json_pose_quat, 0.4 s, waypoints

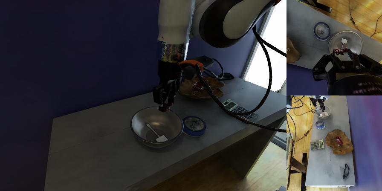R 449 487 140, -2 2 -100, -31 95 3, 57. Camera 138 763 436, 74 -43 -53, -51 -86 -2
{"arm": {"position": [0.449, 0.487, 0.140], "rotation": [0.006, 0.156, -0.988, -0.012], "gripper": 0.057}}

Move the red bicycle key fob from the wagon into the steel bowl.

{"arm": {"position": [0.452, 0.526, 0.084], "rotation": [0.004, 0.148, -0.989, 0.003], "gripper": 0.017}}
